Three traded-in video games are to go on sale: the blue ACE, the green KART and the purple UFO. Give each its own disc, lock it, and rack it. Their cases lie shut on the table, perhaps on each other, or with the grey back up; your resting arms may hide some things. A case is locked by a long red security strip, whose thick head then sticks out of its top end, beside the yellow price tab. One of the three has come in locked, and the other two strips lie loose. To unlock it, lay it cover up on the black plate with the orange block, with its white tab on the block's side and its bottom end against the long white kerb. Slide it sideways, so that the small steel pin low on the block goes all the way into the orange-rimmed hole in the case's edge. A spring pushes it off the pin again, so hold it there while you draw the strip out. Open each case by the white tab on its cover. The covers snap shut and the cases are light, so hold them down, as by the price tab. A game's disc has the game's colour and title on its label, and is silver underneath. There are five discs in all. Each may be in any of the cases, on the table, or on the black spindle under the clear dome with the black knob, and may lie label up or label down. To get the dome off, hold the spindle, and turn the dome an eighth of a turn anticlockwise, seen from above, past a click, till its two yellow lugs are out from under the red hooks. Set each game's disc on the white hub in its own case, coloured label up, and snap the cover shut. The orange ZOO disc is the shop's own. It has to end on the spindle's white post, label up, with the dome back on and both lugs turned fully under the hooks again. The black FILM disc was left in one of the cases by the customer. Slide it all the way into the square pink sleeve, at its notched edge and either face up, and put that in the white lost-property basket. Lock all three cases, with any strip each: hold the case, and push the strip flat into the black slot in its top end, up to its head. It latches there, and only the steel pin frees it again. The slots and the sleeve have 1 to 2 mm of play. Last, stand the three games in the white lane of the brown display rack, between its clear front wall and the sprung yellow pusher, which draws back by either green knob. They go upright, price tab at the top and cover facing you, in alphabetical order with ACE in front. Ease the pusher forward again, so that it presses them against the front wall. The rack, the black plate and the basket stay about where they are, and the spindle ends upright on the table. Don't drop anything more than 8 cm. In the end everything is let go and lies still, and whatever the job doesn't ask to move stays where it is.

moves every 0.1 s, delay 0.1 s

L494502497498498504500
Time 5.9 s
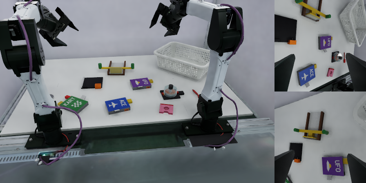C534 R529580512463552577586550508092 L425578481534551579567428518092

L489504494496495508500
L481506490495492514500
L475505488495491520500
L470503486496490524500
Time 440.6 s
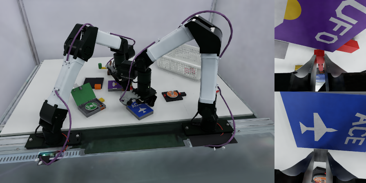C534 R516647435500600500440500580022 L488650468506600493581499558015

L500500500
L501500499
L503500498
L504500496
L505500495
L505500494
L506500492
L506500491500499501490
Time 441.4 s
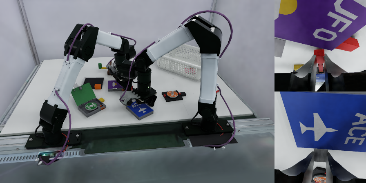C534 R516647435500600500440500580022 L489650467506600493581499558015

L506501490
L505501489
L503501490
L503500491
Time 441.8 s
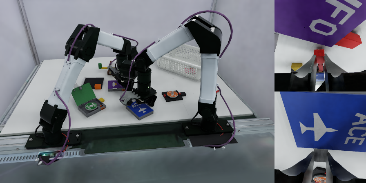C534 R516647435500600500440500580022 L491651465505600492581501559015

L505500489500500500490
L506500489
L506500489
L506500489
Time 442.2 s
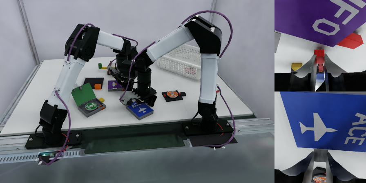C534 R516647435500600500440500580022 L491651465505600492580501560015

L506500489
L507500489
L507500489
L506501490
L505502491
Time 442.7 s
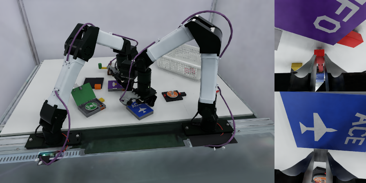C534 R516647435500600500440500580022 L491650465504600495580500560015

L505503490497502499490
L505503491497502499490
L505503490497502499490
L505503491497502499490
L505503491497502499490
L505503491497502499490
L505503491497502499490
L505503491497502499490
L508503487497501499490
L511503484
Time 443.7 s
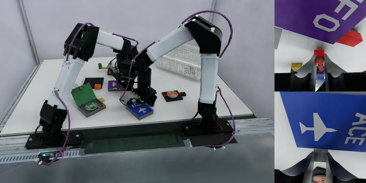C534 R516647435500600500440500580022 L491650465504600495580500560015

R497501503501500501490 L515502480
R495501506503499502490 L513499485500499500490
R495501506503499502490 L508498489
R495501506503499502490 L509499487
